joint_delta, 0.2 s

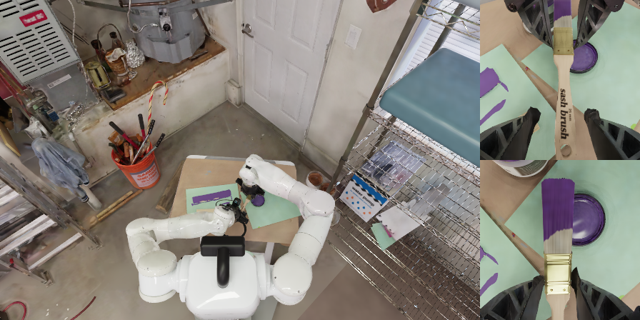R joints -7 -60 -3 -83 173 8 -82, 451 -84 94, 0 0 -100, -48 -87 0, 23. L joints 43 -57 -13 -123 -102 34 73, 368 -37 102, 53 -29 -79, -49 -87 0, 45. Camera -190 -49 1349, 56 1 -83, 4 -100 1

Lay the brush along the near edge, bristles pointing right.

R500500500500500500500477 L502494505517512499485499
